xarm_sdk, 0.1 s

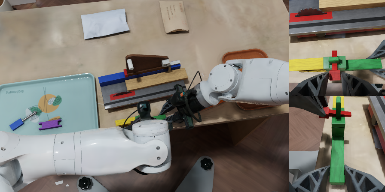R 386 -63 18, -5 70 -71, 100 6 0, 18. L 355 12 65, 52 1 -86, 1 -100 0, 16. Camera 87 43 824, 43 -6 -90, -14 -99 0
right.set_servo_cartesian([385.7, -63.1, 18.4, -179.9, -44.9, 93.6])
right.set_gripper_position(191)
left.set_servo_cartesian([354.8, 12.1, 65.0, -179.7, -31.1, 0.3])
left.set_gripper_position(174)

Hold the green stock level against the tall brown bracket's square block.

right.set_servo_cartesian([384.0, -62.5, 18.2, -179.7, -45.0, 93.7])
right.set_gripper_position(0)
left.set_servo_cartesian([356.6, 13.0, 64.9, -179.7, -31.1, 0.3])
left.set_gripper_position(292)
